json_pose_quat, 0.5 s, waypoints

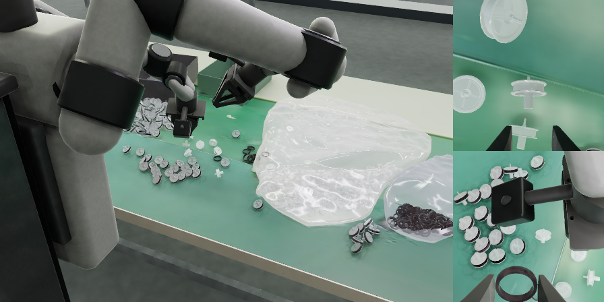R 432 -90 197, -20 69 -70, 95 32 4, 24. L 492 40 44, 16 15 -98, -37 93 8, 22. Camera -441 -506 692, 76 34 -55, 41 -91 0
{"right": {"position": [0.432, -0.090, 0.197], "rotation": [0.304, -0.530, -0.754, -0.241], "gripper": 0.024}, "left": {"position": [0.492, 0.040, 0.044], "rotation": [0.094, -0.184, 0.977, 0.060], "gripper": 0.022}}

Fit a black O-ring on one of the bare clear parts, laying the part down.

{"right": {"position": [0.431, -0.090, 0.206], "rotation": [0.344, -0.554, -0.709, -0.267], "gripper": 0.014}, "left": {"position": [0.493, 0.038, 0.040], "rotation": [0.097, -0.179, 0.977, 0.058], "gripper": 0.023}}
